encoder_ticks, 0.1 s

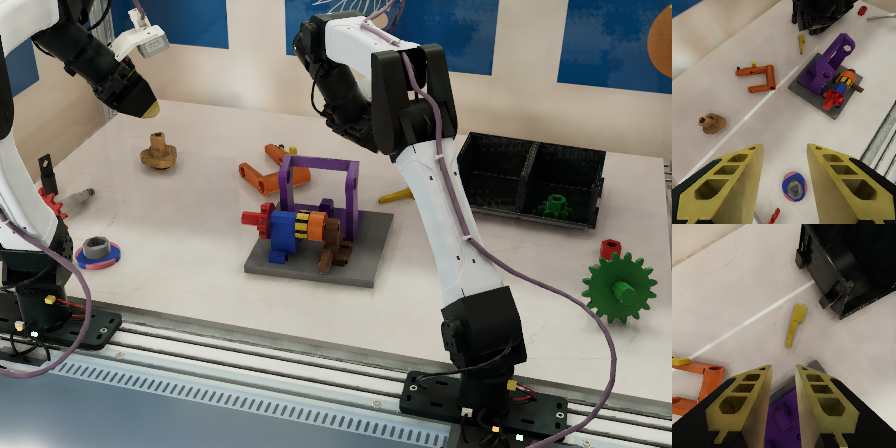R joints 38 138 133 -73 29 68, 447 -47 120, 44 -26 -86, -53 -85 -2, 22. L joints 9 69 67 -63 34 50, 270 252 231, 45 -49 -74, -74 -67 0, 40. Camera -816 -344 756, 82 23 -52, 27 -96 0
2482,3617,3567,1215,2376,2822,22,2152,2829,2810,1336,2438,2617,40

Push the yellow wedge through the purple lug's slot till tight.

2443,3695,3595,1228,2387,2860,21,2152,2829,2810,1336,2438,2617,40
